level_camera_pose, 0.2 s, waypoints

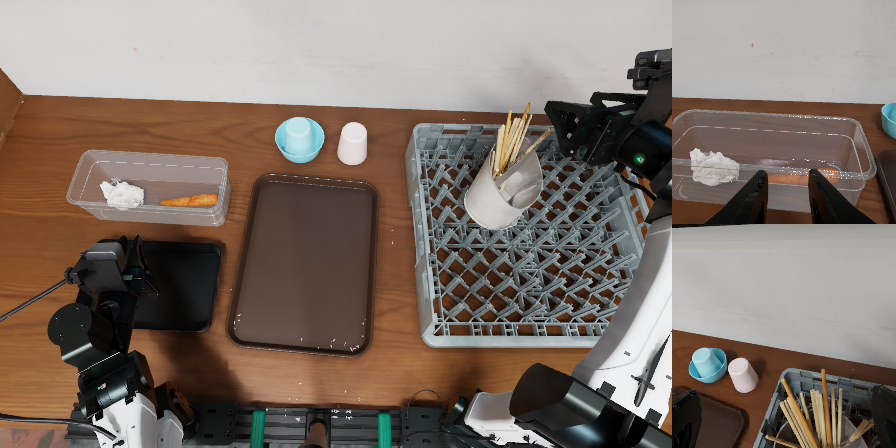R 341 430 388, -37 33 87, 93 16 34, 79. L -321 652 271, -4 9 99, 100 0 4, 20. Camera 869, 3 90 43, 100 -3 0
R585608347463533587593516534079 L420663318496509599600500504020

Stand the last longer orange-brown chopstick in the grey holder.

R589607346474551582596502529080 L420663318496509600600500504020
